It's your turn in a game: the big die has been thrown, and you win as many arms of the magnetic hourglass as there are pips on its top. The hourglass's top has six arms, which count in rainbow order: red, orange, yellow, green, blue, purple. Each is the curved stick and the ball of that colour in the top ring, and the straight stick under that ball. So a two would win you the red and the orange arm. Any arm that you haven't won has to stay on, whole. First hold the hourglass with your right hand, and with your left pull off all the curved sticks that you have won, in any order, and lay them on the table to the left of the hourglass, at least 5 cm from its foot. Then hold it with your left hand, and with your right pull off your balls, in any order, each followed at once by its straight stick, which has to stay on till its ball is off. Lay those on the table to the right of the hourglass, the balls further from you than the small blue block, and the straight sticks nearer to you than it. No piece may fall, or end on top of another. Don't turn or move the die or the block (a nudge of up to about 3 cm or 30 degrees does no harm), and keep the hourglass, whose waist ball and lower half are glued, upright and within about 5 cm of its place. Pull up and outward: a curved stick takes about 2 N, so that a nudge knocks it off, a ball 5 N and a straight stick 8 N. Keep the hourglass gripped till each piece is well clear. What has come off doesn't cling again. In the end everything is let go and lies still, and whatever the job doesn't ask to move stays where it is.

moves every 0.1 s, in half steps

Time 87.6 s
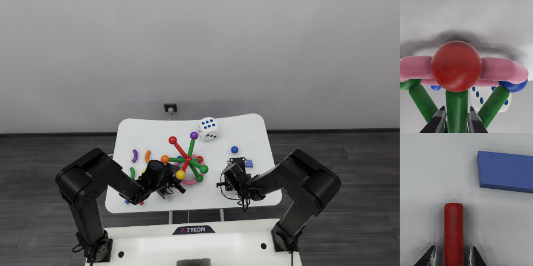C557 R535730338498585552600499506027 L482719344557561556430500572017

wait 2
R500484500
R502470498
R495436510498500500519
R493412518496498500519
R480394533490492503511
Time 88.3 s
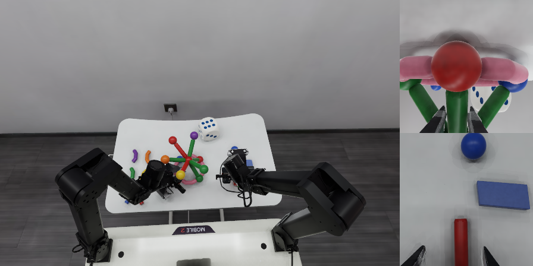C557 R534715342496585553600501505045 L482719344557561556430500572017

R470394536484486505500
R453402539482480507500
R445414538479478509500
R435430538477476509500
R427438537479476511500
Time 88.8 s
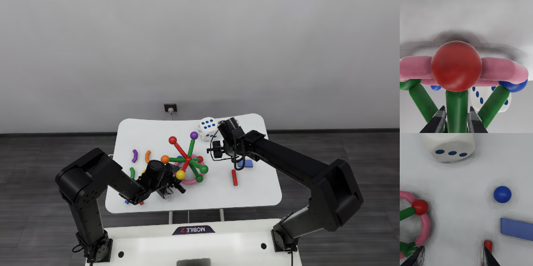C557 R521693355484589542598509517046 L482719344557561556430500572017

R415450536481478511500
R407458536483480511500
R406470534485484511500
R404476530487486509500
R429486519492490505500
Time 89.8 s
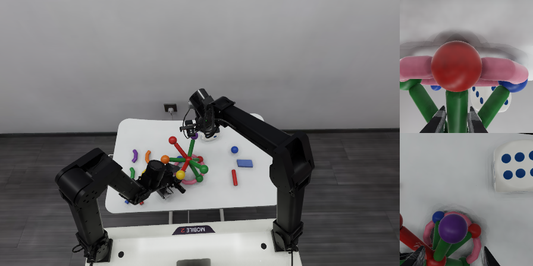C557 R496685368473592530594518528046 L482719344557561556430500572017

R494494496
R494494496
R496496496
R498496498
hold
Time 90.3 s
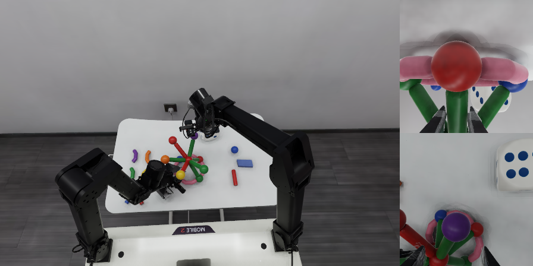C557 R496685368472592528594520529046 L482719344557561556430500572017

hold
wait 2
R496512502
R494524504
R488542505 L500502500
R484552507 L500504500
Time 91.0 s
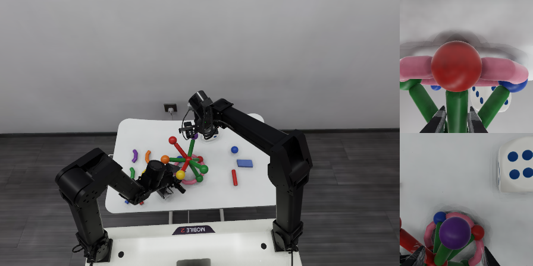C557 R494689368472592528594520529046 L482719344557560556430500572017

R483546509 L502504500
R487534511 L500504500
R491522509 L500504500
R496516506 L500504500
R498510502502502500460 L500504500
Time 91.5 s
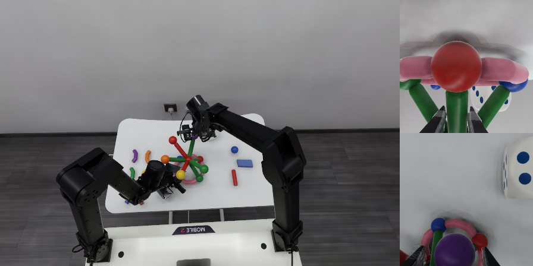C557 R492695370472591529594520529039 L482719344557560556430500572017

R498508500502502500460 L498504500
R498506500500500500467 L498504500
R498504498500500500467 L500504498
R498504498500500500467 L500504498
R500502502 L498504500
R500498504 L498504500
R501496510 L498504498
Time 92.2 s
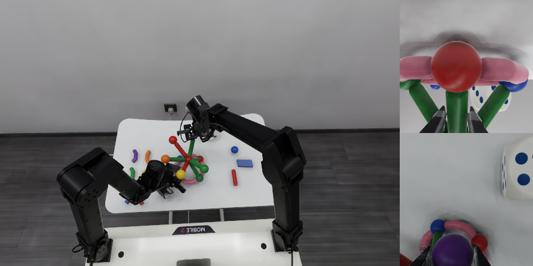C557 R492695370472591529594520528033 L482719344557560556430500571017

R503492514 L498504498
R503486516 L498504498
R503480520 L498504498
R503466518 L498504496
R503452518 L498504496
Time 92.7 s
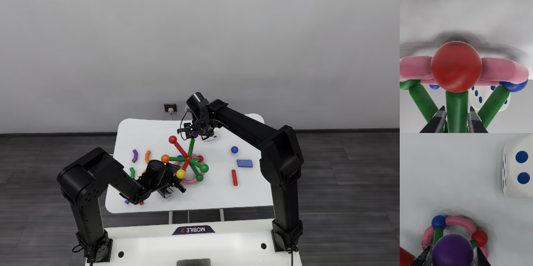C557 R492692371471592526594521528033 L482719344557560556430500571017

R501450518508500503490 L498500496
R504462504 L498498496
R506480498 L498498496
R504488500
R504494500
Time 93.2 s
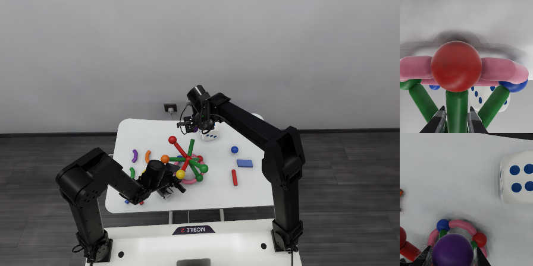C557 R493687373471591528594521528033 L482719344557560556430500571017

R504494502
R502494502
R502494502
R502494502
R502494502
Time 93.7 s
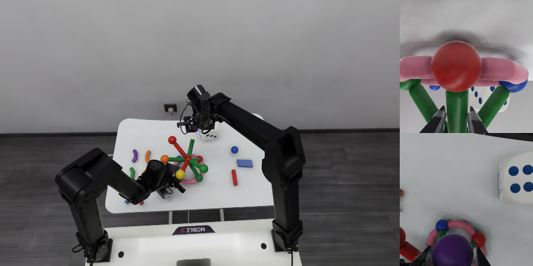C557 R493686373471591528594521528033 L482719344556561556430500571017

R502496502
hold
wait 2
R510508501
R520518501502500498490
R548540501506504496490
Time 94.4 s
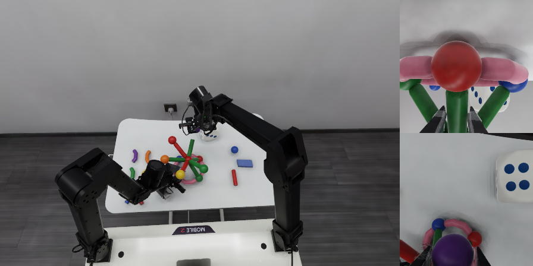C557 R496688372472591529594520528033 L482719344556561556430500571017

R570554505508506497490
R592564510512508495490
R599566513516510493490
R605568511519510491490
R609566513519508489490
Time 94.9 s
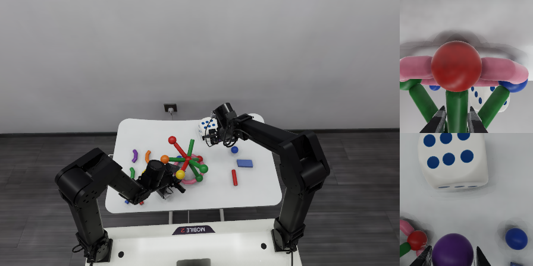C557 R520705372481590538597511522033 L482719344556561556430500571017

R613564514517508489490
R615562512515508489490
R610560509513506491490
R604558509511504491490
R574554509508502495490
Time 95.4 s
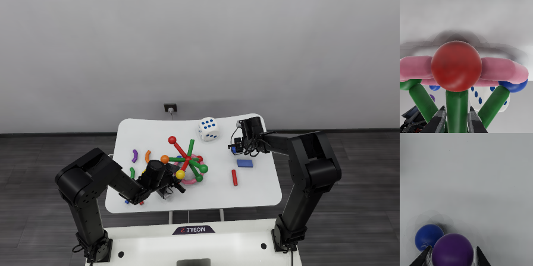C557 R548719373492588547599501515033 L482719344556561556430500571017

R548554505
R518546503
R502540502
R498528500
R496520498
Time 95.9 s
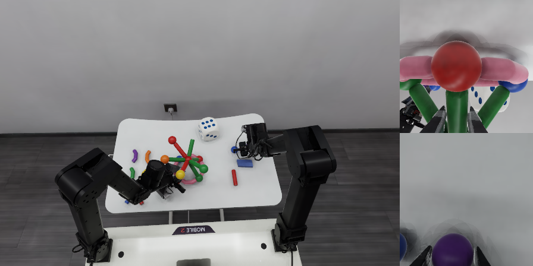C557 R553727374493587548599499515033 L482719344556561556430500571017

R496512498500498500514
R496510496500498500512
R498510494498500500510
R498510494
R498510494
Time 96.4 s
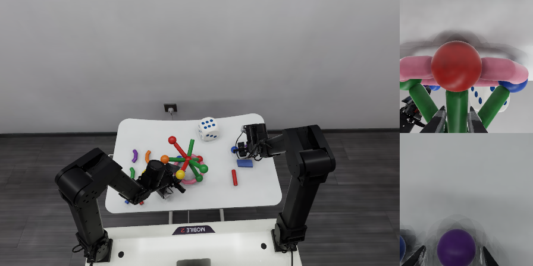C557 R553728374493587548599499516044 L482719344556561556430500571017

R498506496
R498504498
hold
hold
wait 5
R500486500
